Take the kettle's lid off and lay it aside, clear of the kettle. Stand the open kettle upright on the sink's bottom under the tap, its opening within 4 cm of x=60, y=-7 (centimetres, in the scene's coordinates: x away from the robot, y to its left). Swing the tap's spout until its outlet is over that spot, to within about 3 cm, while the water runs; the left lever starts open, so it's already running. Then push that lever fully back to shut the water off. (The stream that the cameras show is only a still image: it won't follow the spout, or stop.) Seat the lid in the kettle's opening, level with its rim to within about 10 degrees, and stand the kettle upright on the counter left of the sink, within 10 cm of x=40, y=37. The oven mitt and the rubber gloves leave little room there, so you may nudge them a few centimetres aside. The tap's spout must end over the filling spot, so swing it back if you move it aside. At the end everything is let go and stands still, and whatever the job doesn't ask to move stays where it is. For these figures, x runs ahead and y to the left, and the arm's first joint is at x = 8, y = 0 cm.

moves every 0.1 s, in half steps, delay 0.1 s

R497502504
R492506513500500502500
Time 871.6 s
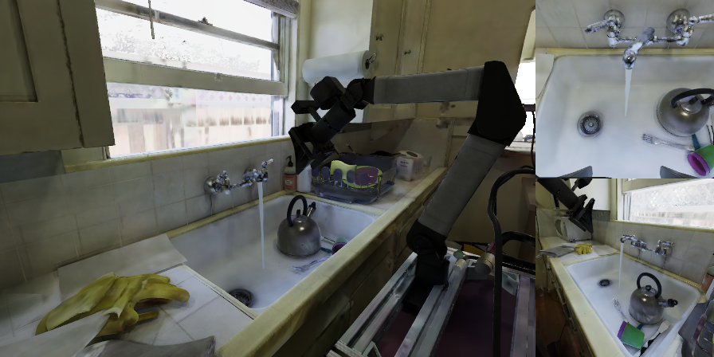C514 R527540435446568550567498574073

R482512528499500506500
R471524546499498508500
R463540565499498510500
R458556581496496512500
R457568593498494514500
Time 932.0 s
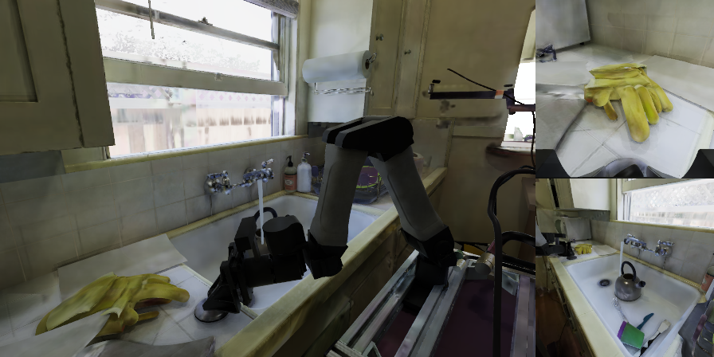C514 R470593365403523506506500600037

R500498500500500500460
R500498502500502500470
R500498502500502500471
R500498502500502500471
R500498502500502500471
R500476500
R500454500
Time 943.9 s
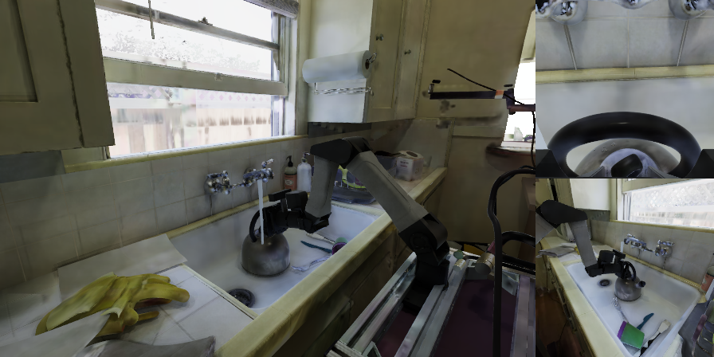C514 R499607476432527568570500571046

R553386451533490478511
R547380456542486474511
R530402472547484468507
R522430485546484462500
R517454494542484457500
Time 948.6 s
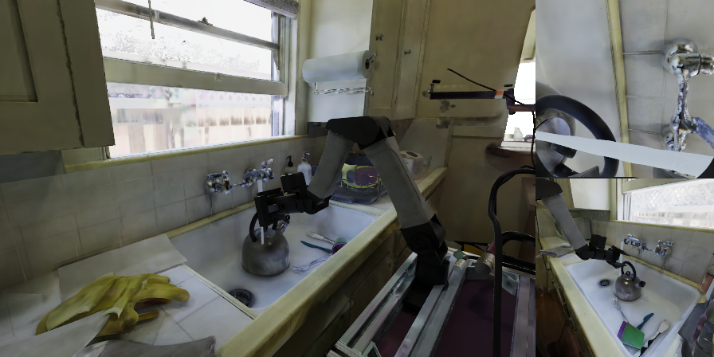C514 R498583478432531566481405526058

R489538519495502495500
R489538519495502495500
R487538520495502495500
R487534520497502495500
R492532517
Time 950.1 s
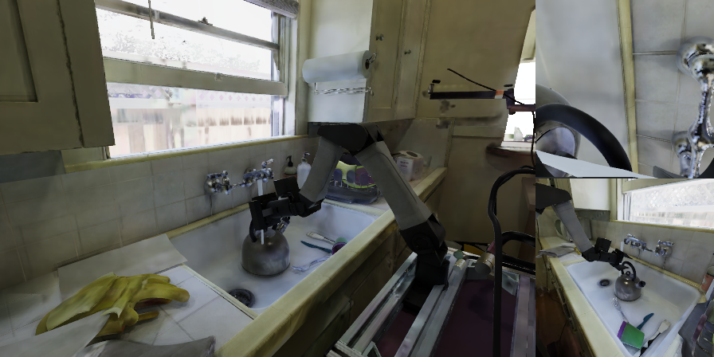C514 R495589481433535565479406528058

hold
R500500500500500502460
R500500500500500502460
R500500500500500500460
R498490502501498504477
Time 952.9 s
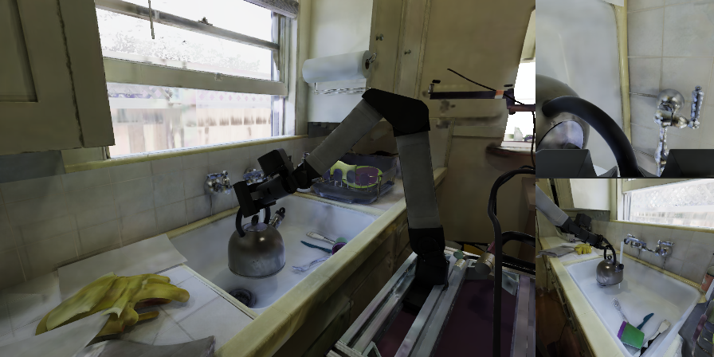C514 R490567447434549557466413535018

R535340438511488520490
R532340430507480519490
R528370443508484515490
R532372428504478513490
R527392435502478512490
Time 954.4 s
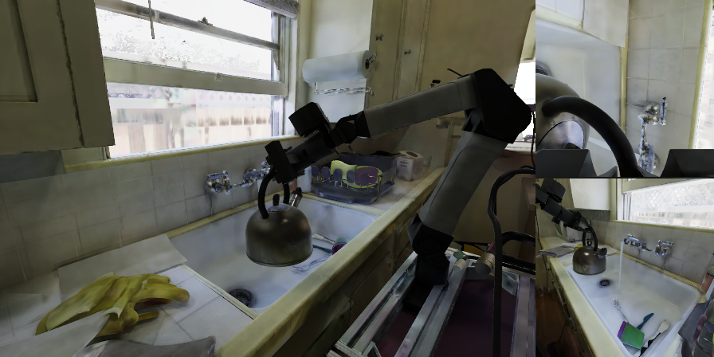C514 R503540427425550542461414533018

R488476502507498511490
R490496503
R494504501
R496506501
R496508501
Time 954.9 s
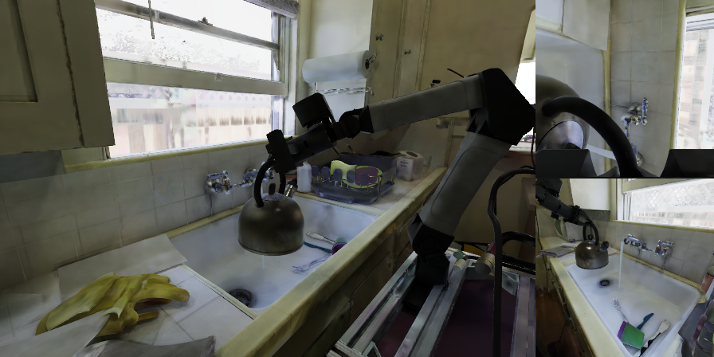C514 R502535427422545543465411529018

R498510500
R498512500
R500514500
R500516500
R500516500
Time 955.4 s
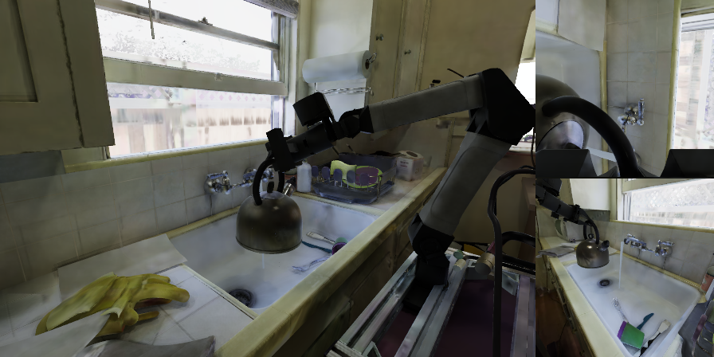C514 R501535427421544543466410529018

R500516500
R491514491499498496490
R467512463501490496490
R432508422503480496490
R404502379504474499490
R389490345506470503490
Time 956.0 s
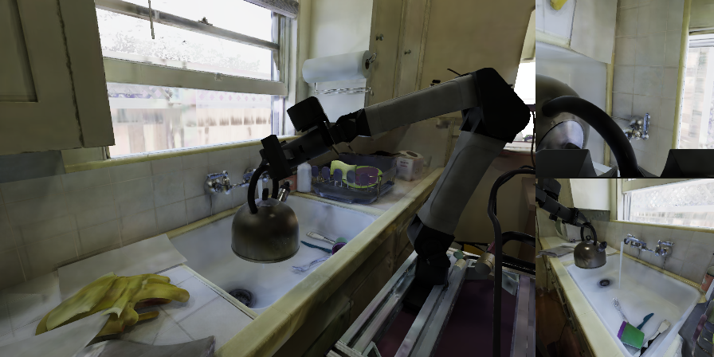C514 R493540415419548533458413524018

R391470325507472509490
R406454321508476517490
R428450336505484519490
R452456368503492519490
R474464426502504514490
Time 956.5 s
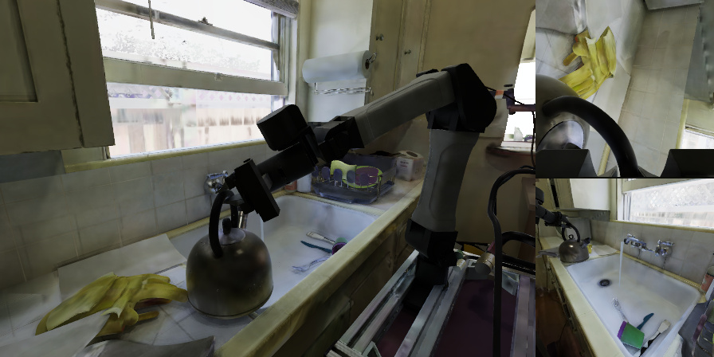C514 R474542368411546505455411505018

R490470482501514510490
R496470526501520506490
R496468540503522506490
R497468536501520506490
R496468532501518506490
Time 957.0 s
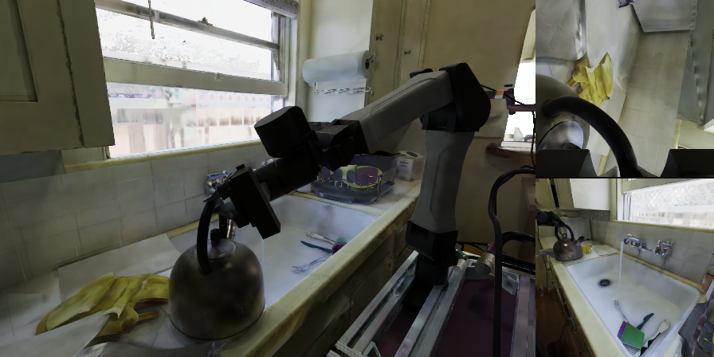C514 R474542365411544506456410505018

R496470530501516506490
R498474528501514504490
R501488520500510502490
R505502511500506498490
R506508503
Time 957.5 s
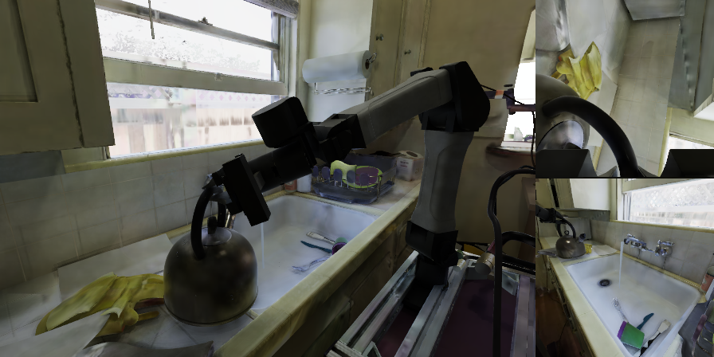C514 R472537369409540512460408508018

R505510497
R505510497
R503508496
R503506496
R501504496
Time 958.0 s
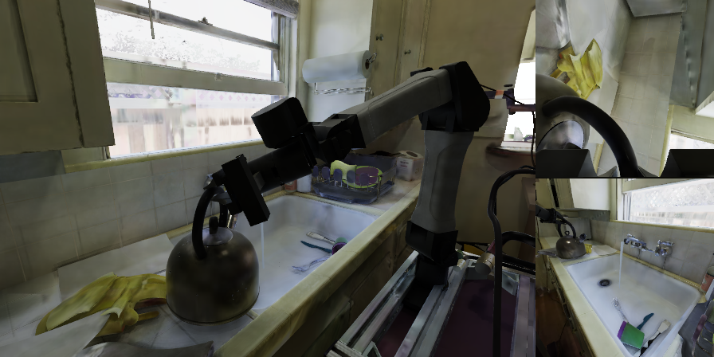C514 R473538370410541513459409508018

R501502496
R501502496
R499500496
R499500496
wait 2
R500512498
R498522498
R498530498
R500536498
R500536498
R498538498
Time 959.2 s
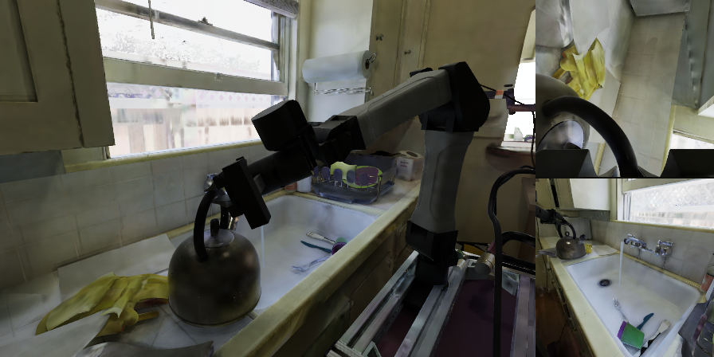C514 R473540370410542513458409508018

R498534498
R497532495500500502490
R497532495
R496528497
R500524502
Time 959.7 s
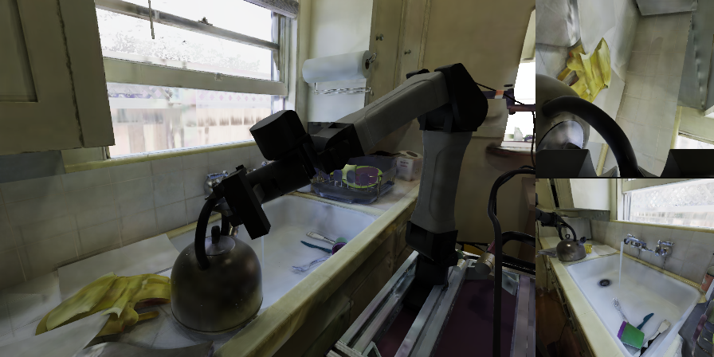C514 R473543370411543513457410507018

R500520502
R500516500
R500516500
R500516500
R502516502
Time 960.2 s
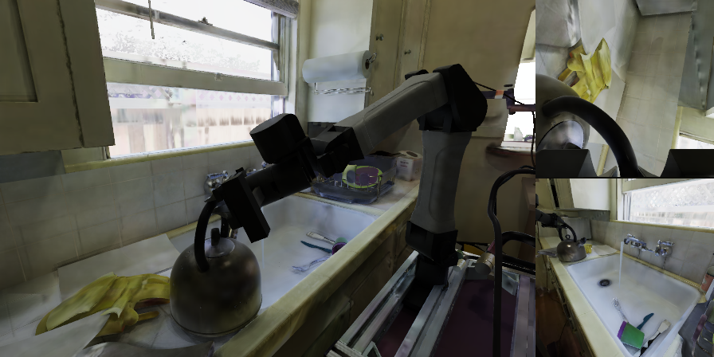C514 R473544370410542513458409508018

R500510500
R502510502
R502510502
R502510502
R504510501
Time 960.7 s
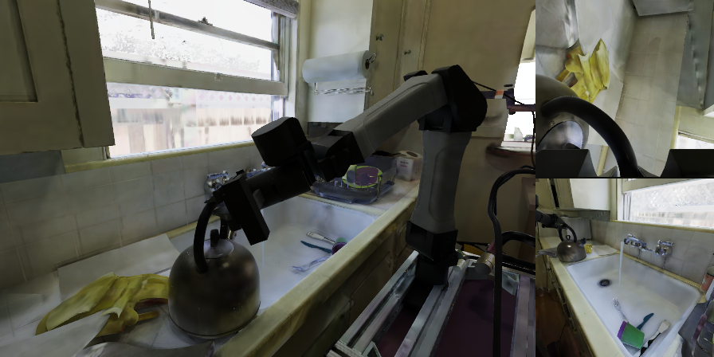C514 R473544370410541513460409508018

R504510501
R502510502
R504510501
R502510500
R504510501
R504510501501500496540
R504510501501500496540
R504510501501500496538
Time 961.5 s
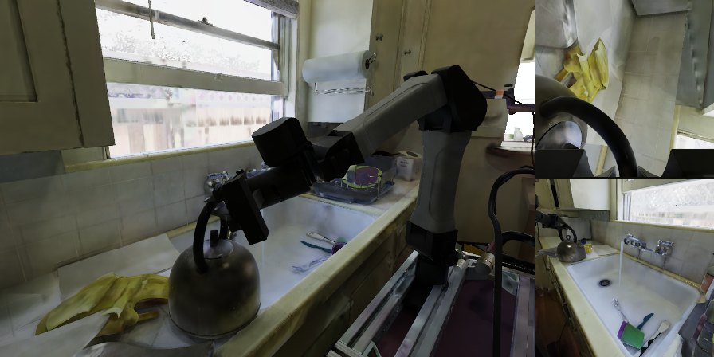C514 R472542370408538514463407509043

R508522499502498488516
R510528499504498486500
R510528499504498486500
R510528499504498486500
R508526499502498488500
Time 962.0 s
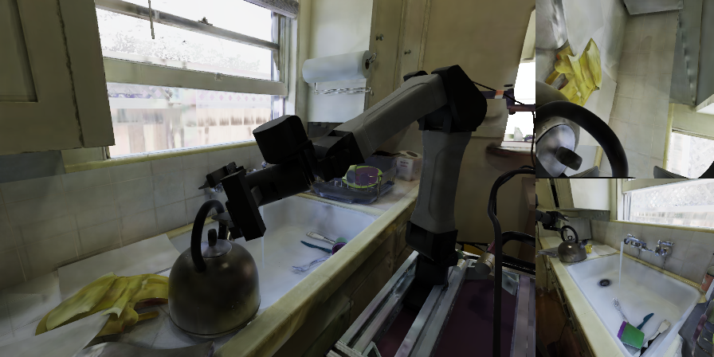C514 R472542370408537514464407509060

R508522499502498488500
R525506495501498492500
R542488492
R560466488
R572440488
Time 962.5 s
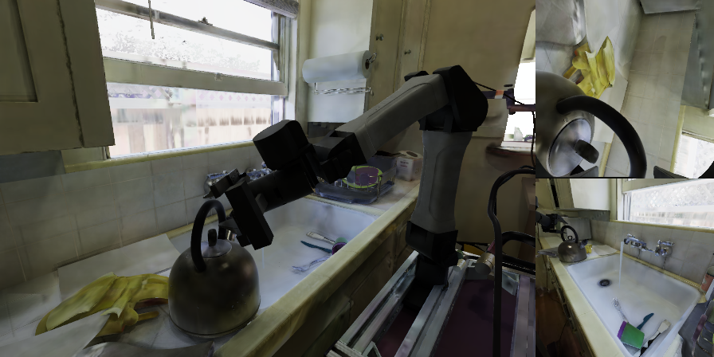C514 R477546369412545513456411506060

R582414493497502508500
R587406498495504507500
R576424503495506503500
R562438505496508501500
R537458507495508503500
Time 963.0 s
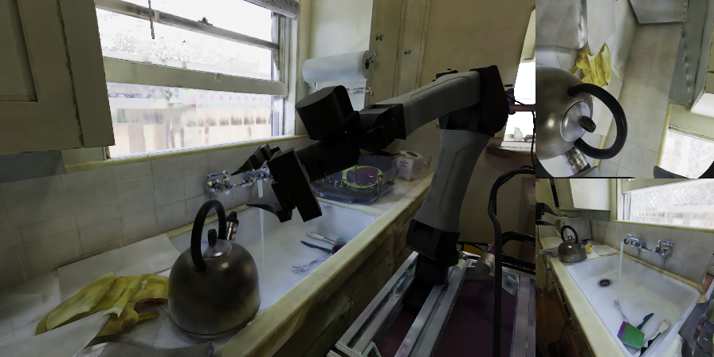C514 R490533366410543511457410504060

R521466507495508505500
R513468508493508507500
R507466507493506509500
R505462505492506511500
R504460503490506513500
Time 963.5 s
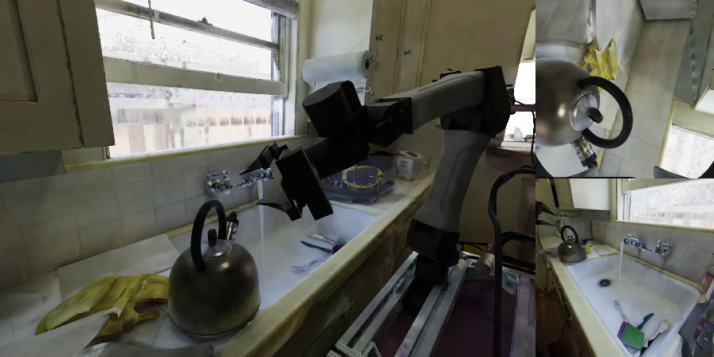C514 R493533366412546513455411504060

R502460502492504513500
R502470502493502509500
R500484502495502505500
R498496500
R498502500
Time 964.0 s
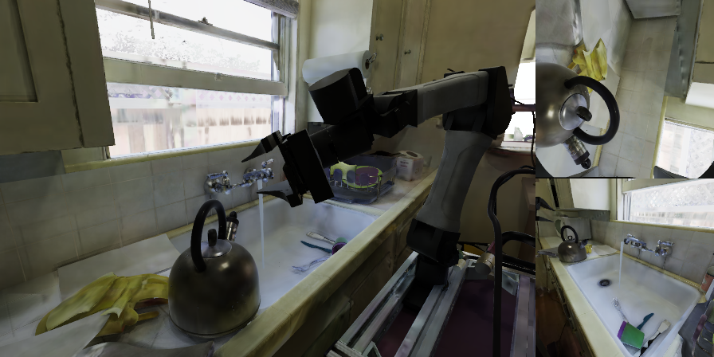C514 R493528367410541513459409508060

R498504500
R496504499
R496504499
R498504500
R498504500
R498504500
R498504500
R498502498
R498502498
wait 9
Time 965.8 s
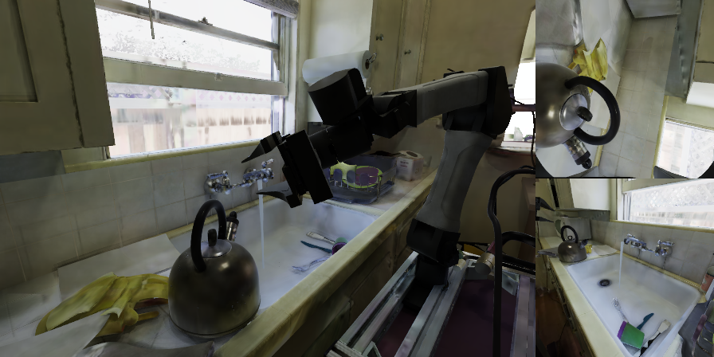C514 R493528367410542513459409508060

done
